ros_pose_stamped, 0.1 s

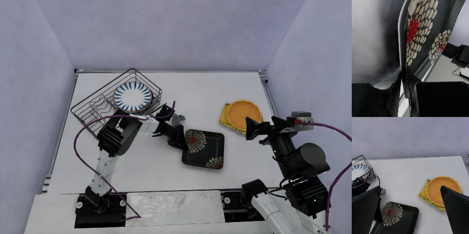R 186 -278 387, 99 12 3, 12 -98 -16, 92. L 248 -59 17, -22 -79 -57, -6 -57 82, 7. Camera -154 27 963, 52 -4 -85, -3 -100 2
right_pose: {position: {x: 0.1861, y: -0.2780, z: 0.3870}, orientation: {x: -0.696, y: 0.014, z: -0.711, w: 0.098}}
right_gripper: {position: 0.0920}
left_pose: {position: {x: 0.2482, y: -0.0585, z: 0.0171}, orientation: {x: 0.883, y: -0.080, z: -0.085, w: 0.455}}
left_gripper: {position: 0.0071}

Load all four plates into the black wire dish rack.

right_pose: {position: {x: 0.1860, y: -0.2779, z: 0.3873}, orientation: {x: -0.696, y: 0.013, z: -0.711, w: 0.098}}
left_pose: {position: {x: 0.2534, y: -0.0657, z: 0.0463}, orientation: {x: 0.870, y: -0.097, z: -0.069, w: 0.478}}
left_gripper: {position: 0.0000}
